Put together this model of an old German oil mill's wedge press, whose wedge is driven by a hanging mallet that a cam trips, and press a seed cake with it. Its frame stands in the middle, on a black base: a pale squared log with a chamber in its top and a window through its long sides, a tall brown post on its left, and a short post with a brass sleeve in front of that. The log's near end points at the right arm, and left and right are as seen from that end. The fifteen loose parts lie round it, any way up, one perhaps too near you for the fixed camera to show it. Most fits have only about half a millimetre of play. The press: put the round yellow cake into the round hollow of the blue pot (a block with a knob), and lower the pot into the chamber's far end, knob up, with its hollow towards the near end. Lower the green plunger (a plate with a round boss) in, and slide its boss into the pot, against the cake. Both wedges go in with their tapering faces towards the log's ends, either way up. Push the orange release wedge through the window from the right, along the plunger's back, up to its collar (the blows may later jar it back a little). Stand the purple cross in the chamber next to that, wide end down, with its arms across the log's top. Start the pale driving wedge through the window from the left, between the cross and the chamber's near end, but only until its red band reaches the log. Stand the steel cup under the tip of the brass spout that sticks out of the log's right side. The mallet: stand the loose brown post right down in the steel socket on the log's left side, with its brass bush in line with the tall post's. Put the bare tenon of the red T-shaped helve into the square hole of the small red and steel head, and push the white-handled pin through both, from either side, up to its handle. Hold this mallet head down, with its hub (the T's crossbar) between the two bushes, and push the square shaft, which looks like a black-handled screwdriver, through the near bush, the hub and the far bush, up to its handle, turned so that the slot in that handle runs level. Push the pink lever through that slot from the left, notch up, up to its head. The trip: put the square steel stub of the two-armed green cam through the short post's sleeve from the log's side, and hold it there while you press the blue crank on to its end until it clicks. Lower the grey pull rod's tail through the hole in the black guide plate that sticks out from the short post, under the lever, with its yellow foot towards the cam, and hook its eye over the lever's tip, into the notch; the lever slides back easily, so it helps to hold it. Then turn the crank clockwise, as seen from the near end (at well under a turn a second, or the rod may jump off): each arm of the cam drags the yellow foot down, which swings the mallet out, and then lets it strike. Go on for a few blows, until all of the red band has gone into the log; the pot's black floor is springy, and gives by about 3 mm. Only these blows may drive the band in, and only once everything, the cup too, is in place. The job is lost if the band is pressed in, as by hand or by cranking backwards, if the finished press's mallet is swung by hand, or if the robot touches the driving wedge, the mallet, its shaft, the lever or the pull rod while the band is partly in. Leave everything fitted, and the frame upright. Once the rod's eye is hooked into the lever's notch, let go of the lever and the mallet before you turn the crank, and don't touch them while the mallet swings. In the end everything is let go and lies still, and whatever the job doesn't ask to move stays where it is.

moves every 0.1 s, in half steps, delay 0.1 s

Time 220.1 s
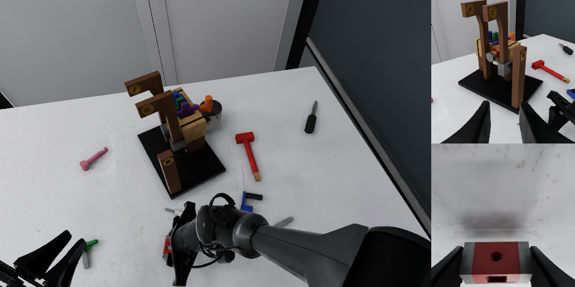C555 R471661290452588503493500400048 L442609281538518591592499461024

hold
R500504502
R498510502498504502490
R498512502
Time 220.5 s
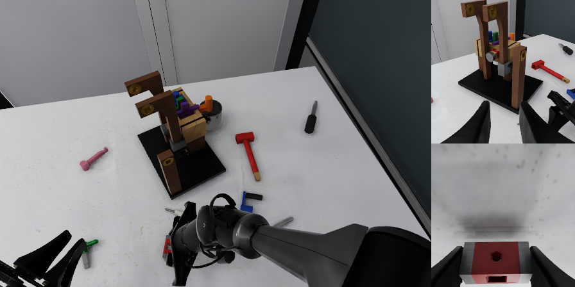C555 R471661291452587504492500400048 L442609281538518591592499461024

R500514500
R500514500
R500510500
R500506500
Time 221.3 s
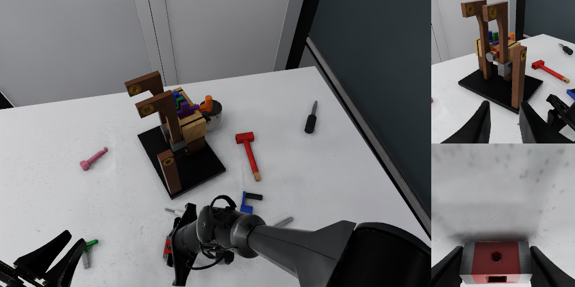C555 R471663291451587503491499400048 L442609281538518591592499461024

R500500498500502500516
R500500498500500500513
hold
hold
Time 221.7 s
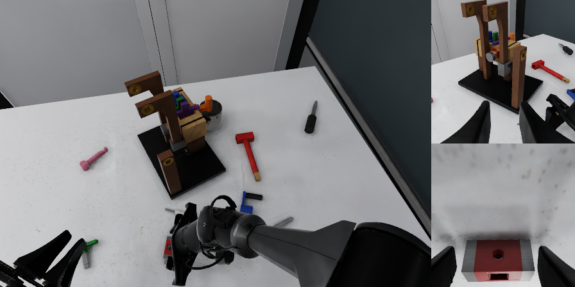C555 R471664291451587504491500400062 L442609281538518591592499461024

hold
R507484495
R513466494498498502500
R532442503502496500500
R551430511506494499500
R561446535519490493478
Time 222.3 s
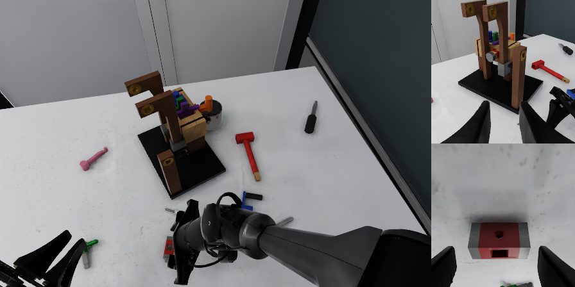C555 R473657292450586505492501400062 L442609281538518591592499461024

R562468553532488491478
R545488544526490492488
R542496552530486489492
R544498564537484488493
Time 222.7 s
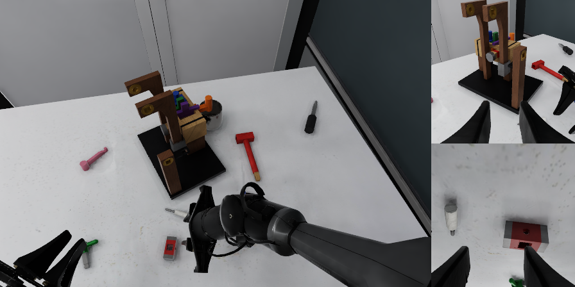C555 R481651297452587513497513401039 L442609281538518591592499461024

R550500575543482483500
R553500580546480481500
R554498578546480479500
R554498576544478477500
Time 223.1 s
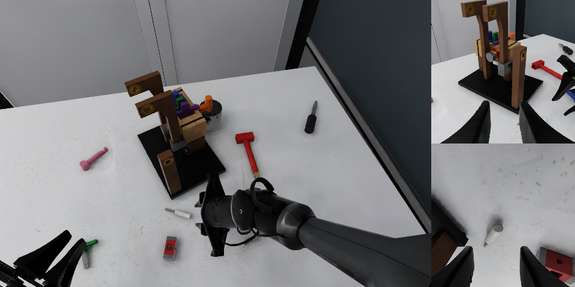C555 R489651308457586527508533406034 L442609281538518591592499461024

R552498574543478475500
R553498570543478475500
R554502566541478472500
R556502564540478470500
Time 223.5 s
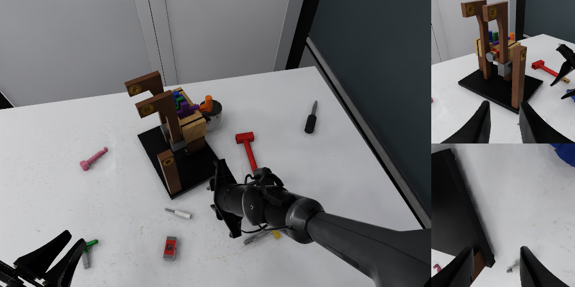C555 R496650319462583542524552418034 L442609281538518591592499461024

R554502562538480470500
R555502558538480468500
R554502554536480466500
R554500550535480463500
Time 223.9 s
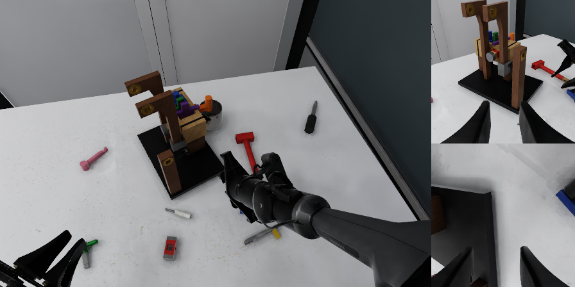C555 R504650328469578554540562433034 L442609281538518591592499461024

R555500546533480461500
R555500544531482461500
R552502539531482461500
R549500537531480461500
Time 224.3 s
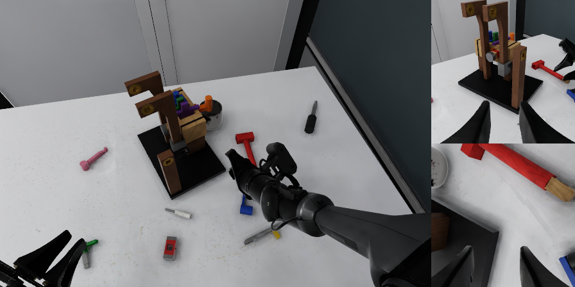C555 R512650334477573564559563450034 L442609281538518591592499461024

R543500534529478460500
R537498531529476458500
R532500526527476458500
R531500523527476458500
